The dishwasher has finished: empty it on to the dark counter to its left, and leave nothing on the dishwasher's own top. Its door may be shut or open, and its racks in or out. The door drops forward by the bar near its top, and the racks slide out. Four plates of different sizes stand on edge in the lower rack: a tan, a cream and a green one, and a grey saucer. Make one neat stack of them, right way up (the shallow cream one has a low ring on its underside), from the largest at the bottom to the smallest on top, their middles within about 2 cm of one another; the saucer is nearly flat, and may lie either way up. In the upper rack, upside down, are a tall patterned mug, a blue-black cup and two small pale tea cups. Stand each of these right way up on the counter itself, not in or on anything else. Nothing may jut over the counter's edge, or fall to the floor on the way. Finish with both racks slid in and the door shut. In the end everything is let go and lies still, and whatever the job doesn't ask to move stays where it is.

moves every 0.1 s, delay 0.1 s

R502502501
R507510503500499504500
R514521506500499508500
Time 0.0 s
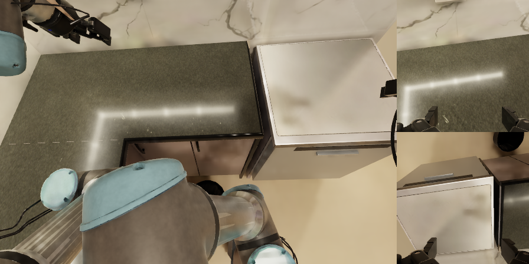C564 R600599314506587548401498515088 L420598371506589545599501485088

R523536510501498514500
R532551513502498519500
R540566516503498525500
R545581518505498530500
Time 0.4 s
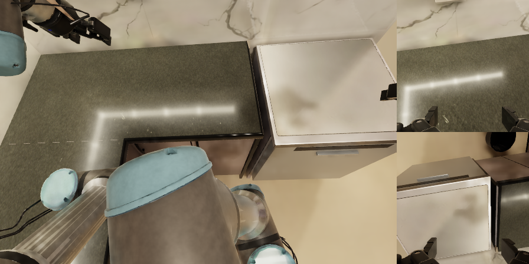C564 R605606316496587549402488514088 L420598371506589545599501485088

R548595518506499534500
R549607517508501538500
R547617515510502541500
R535592510508503532500
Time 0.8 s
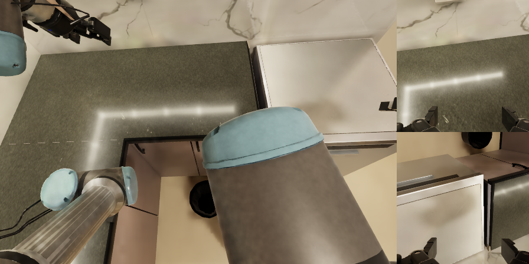C564 R618631321469578554410457511088 L420598371506589545599501485088

R532598508509504533500
R529604506510507534500
R527617505512509538500
R523628503513512541500
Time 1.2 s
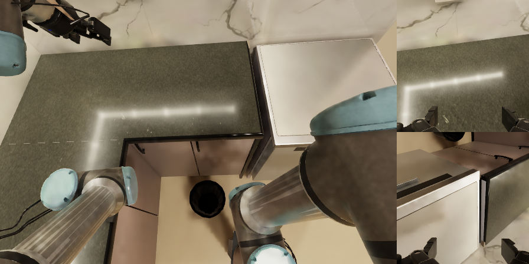C564 R626656323451562562427433509088 L420598371506589545599501485088

R516601501511510532500
R511603499511512532500
R505604498511514532500
R500611497511516534500
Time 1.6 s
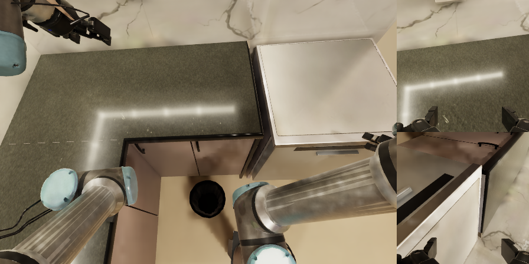C564 R630683323443539572450414507088 L420598371506589545599501485088

R494615496510518534500
R489612495509519533500
R485605495508518531500
R482594495507517527500
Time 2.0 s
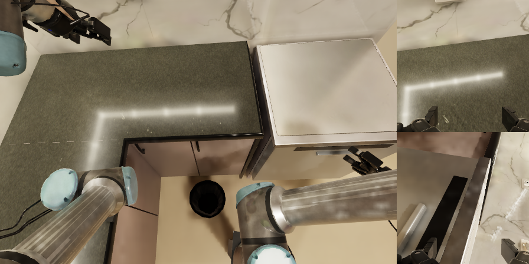C564 R628710322446516583477403504088 L420598371506589545599501485088

R481580496505515523500
R483564497504512519500
R486546498503509514500
R491529498502506509500
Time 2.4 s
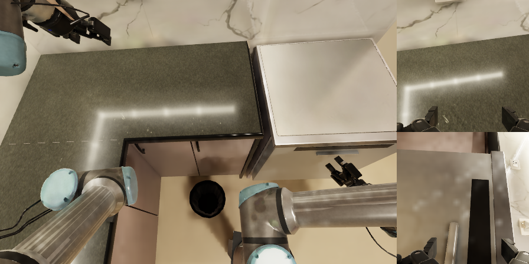C564 R624728322455503589496400501088 L420598371506589545599501485088

R495517499501504505500
R498509499500502502500
R499504500
R499502500
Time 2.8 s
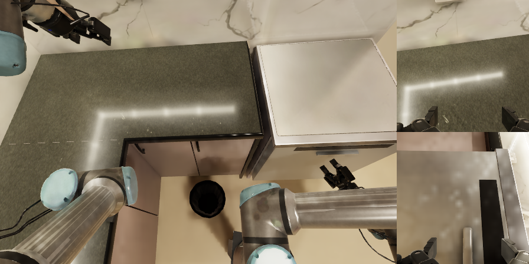C564 R623732321457500590500400500088 L420598371506589545599501485088

hold
hold
hold
hold
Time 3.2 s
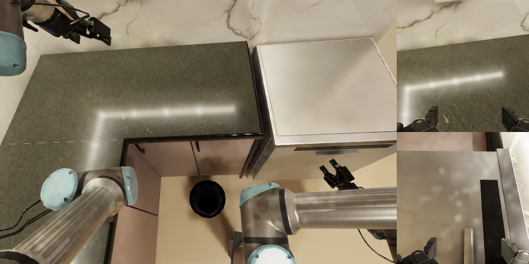C564 R623732322458500591500400500088 L420598371506589545599501485088

hold
R500500503500500500460
R500500506500500500460
R500499509500500500460
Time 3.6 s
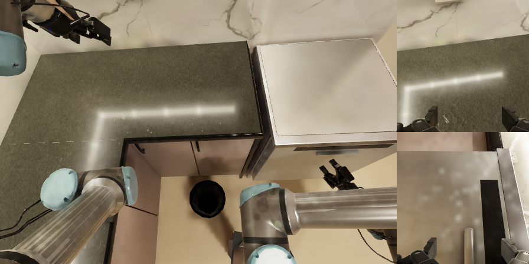C564 R623732322458500591500400500088 L420598371506589545599501485088

R500499509
R500499509500500500460
R500499509500500500471
R500499509500500500483
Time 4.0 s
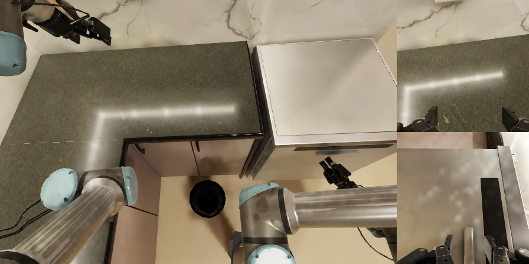C564 R623732323458500591500400500048 L420598371506589545599501485088

R500499509500500500483
R500499509500499500495
R500499508
R500499508
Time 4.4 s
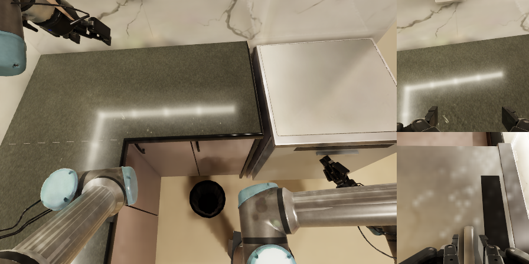C564 R623732326458500591500400500031 L420598371506589545599501485088

R500499507
R499499506
R499499506
R499499505
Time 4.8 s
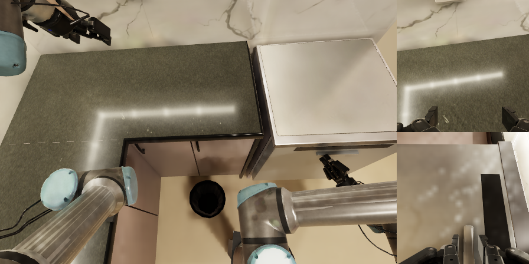C564 R623732327457500591500400500031 L420598371506589545599501485088

R500499505
R500499505
R500499505
R500499505
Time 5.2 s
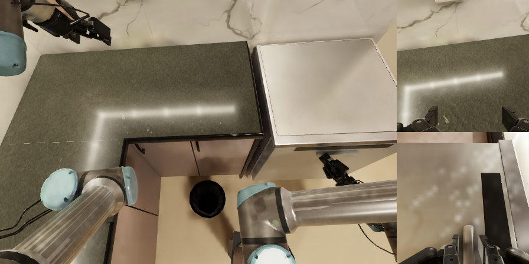C564 R623732328457500590500400500031 L420598371506589545599501485088

R500499505
R500499505
R500499505
R500499505
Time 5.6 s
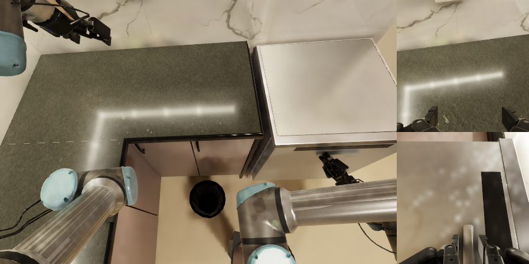C564 R623732329457500590500400500031 L420598371506589545599501485088

R500499504
R500499503
R500500502
hold
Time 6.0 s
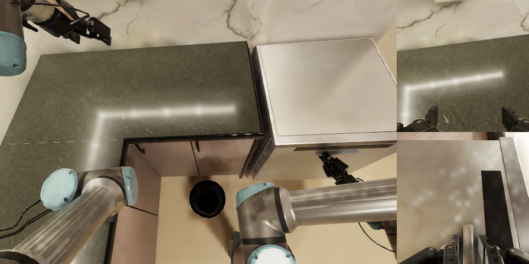C564 R623732330457500590500400500031 L420598371506589545599501485088

R500500501500500500470
R500500501500500500470
R500500500500500500470
hold
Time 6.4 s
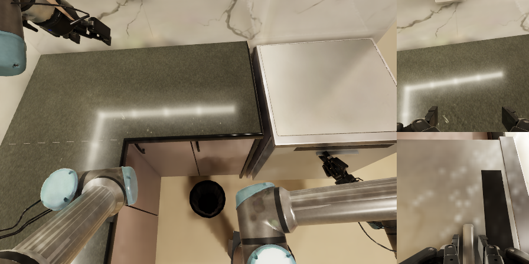C564 R623732330457500590500400500016 L420598371506589545599501485088

R500500500500500500484
R500500500500500500485
R500500500500500500485
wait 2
R500500498
R500500497501500500490
R500500494
R500500492502500500490
R500501488
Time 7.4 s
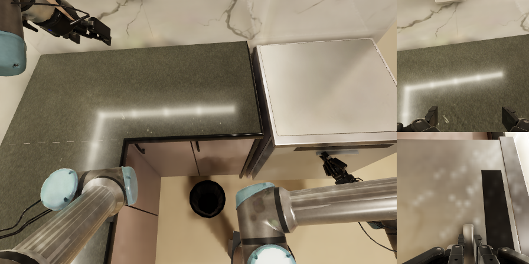C564 R623732330457500590500400500016 L420598371506589545599501485088

R500501485503500500490
R500502482504500500490
R500502479504500500490
R500502480504500500490
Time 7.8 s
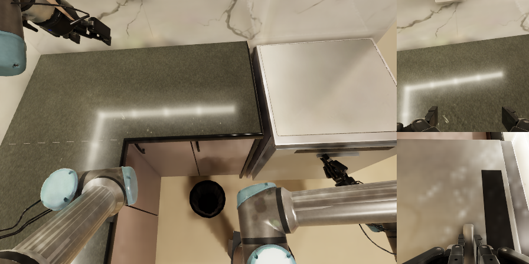C564 R623732327457498590500400498016 L420598371506589545599501485088

R500503479504500500490
R500503478504500500490
R501504476505500500490
R501504475505500500490
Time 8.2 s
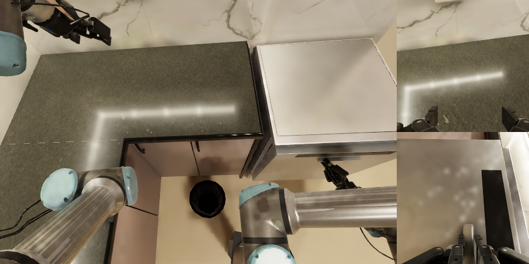C564 R623733323458495590500400495016 L420598371506589545599501485088

R500503479504500500490
R500504479504500500490
R500504479504500500490
R501505477505500500490
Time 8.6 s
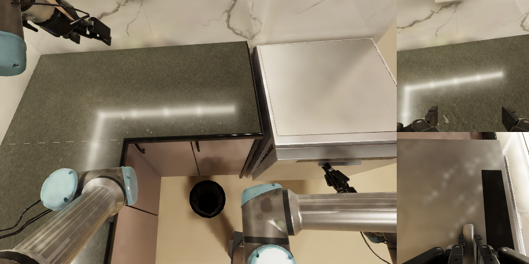C564 R623734318458492590500400491016 L420598371506589545599501485088

R501505476505500500490
R501506475505500500490
R501506476505500500490
R501506476505500500490
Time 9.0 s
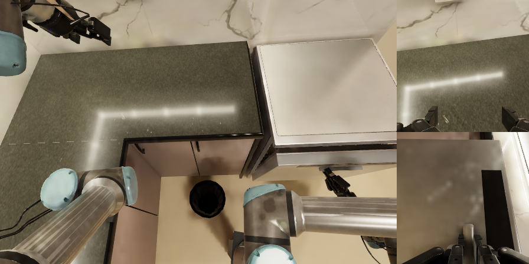C564 R623735312457488590500401487016 L420598371506589545599501485088

R501506476505500500490
R501507475505500500490
R501507475505500500490
R501508475505500500490
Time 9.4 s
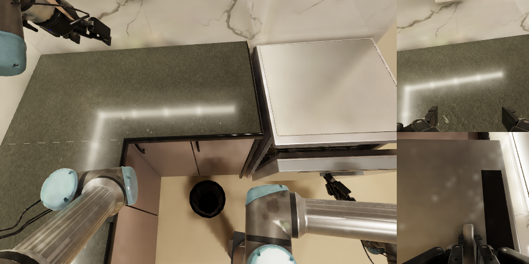C564 R623736307457485589500401483016 L420598371506589545599501485088

R501508475505500500490
R501508476505500500490
R501508476505501500490
R501508476505501500490
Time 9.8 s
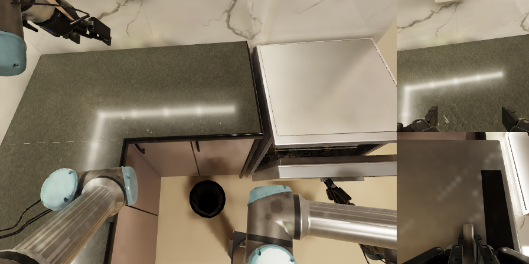C564 R623738301457481588500402479016 L420598371506589545599501485088

R501509476505501500490
R501509475505500500490
R501509475505500500490
R501510475505500500490
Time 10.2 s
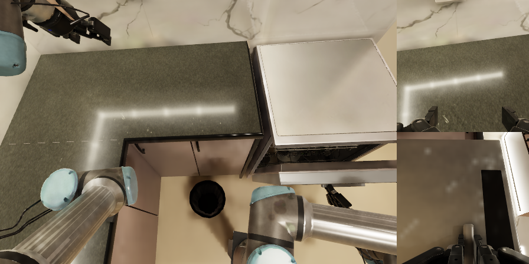C564 R623740296457477588500403475016 L420598371506589545599501485088

R501509476505500500490
R501510477505500500490
R501510477505500500490
R501510477505500500490
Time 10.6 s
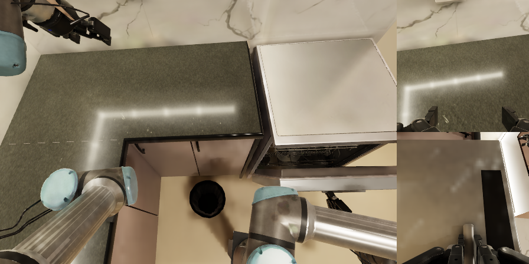C564 R623742290457474586501404471016 L420598371506589545599501485088

R501511477505501500490
R501511476505501500490
R501511476505501500490
R501511477505501500490
